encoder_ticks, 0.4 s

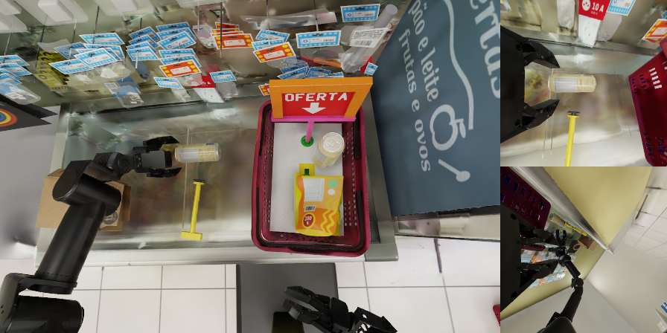R joints 15 -47 66 -92 111 34 -46, 110 -10 116, 38 92 11, -57 14 81, 34. L joints -36 52 -42 -72 -12 -2 -55, 540 343 90, 33 -31 -89, -94 -1 -34, 81. Camera 296 -6 882, 24 12 -96, -1 -99 -13
2223,1511,2799,999,3312,2438,1530,34,1636,2638,1573,1233,1913,2031,1419,81

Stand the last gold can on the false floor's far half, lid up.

2223,1511,2799,999,3312,2438,1530,35,1595,2553,1540,1376,1871,1965,1456,82
